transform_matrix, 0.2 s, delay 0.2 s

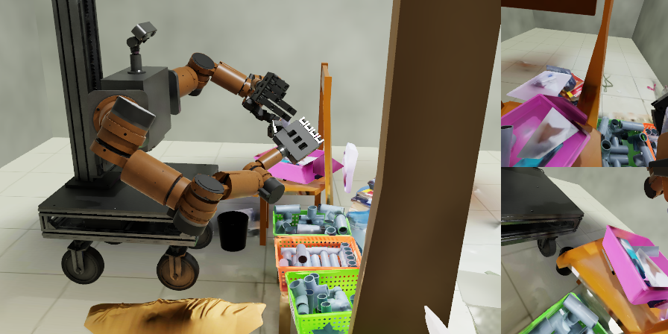R 516 -41 438, -40 79 -47, -92 -37 16, 28, tips -97 -77 146, -99 -117 147, -63 -119 142, -37 -90 43, -19 -109 35. L 495 -15 513, 66 -2 -75, 58 -63 52, 63, tips -95 72 151, -112 137 155, -87 154 152, -36 90 43, -18 109 35. Camera 568 -1835 973, -10 93 -34, 99 11 0
right matrix: 0.050 -0.917 -0.397 0.516 -0.494 -0.368 0.788 -0.041 -0.868 0.157 -0.471 0.438; gripper: 0.028; thumb: -0.097 -0.077 0.146; index: -0.099 -0.117 0.147; middle: -0.063 -0.119 0.142; ring: -0.037 -0.090 0.043; little: -0.019 -0.109 0.035
left matrix: 0.485 0.577 0.657 0.495 0.777 -0.630 -0.020 -0.015 0.402 0.520 -0.754 0.513; gripper: 0.063; thumb: -0.095 0.072 0.151; index: -0.112 0.137 0.155; middle: -0.087 0.154 0.152; ring: -0.036 0.090 0.043; little: -0.018 0.109 0.035

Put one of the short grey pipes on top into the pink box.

right matrix: 0.050 -0.917 -0.396 0.516 -0.495 -0.367 0.788 -0.041 -0.868 0.157 -0.472 0.438; gripper: 0.026; thumb: -0.096 -0.077 0.146; middle: -0.064 -0.119 0.142; ring: -0.037 -0.091 0.042
left matrix: 0.488 0.581 0.651 0.508 0.776 -0.631 -0.018 -0.014 0.401 0.514 -0.758 0.497; gripper: 0.062; index: -0.113 0.138 0.155; ring: -0.037 0.090 0.043
